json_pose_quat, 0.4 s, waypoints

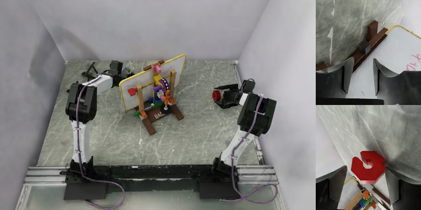R 439 -378 39, 67 24 -70, -70 -11 -71, 78. L 449 58 75, 24 -76 -61, 32 -53 79, 39. Camera -180 -11 963, 51 -2 -86, -1 -100 1
{"right": {"position": [0.439, -0.378, 0.039], "rotation": [0.328, -0.717, 0.581, -0.202], "gripper": 0.078}, "left": {"position": [0.449, 0.058, 0.075], "rotation": [0.441, 0.874, 0.203, 0.036], "gripper": 0.039}}

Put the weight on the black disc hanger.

{"right": {"position": [0.441, -0.378, 0.040], "rotation": [0.327, -0.721, 0.577, -0.202], "gripper": 0.073}, "left": {"rotation": [0.442, 0.873, 0.203, 0.035], "gripper": 0.040}}
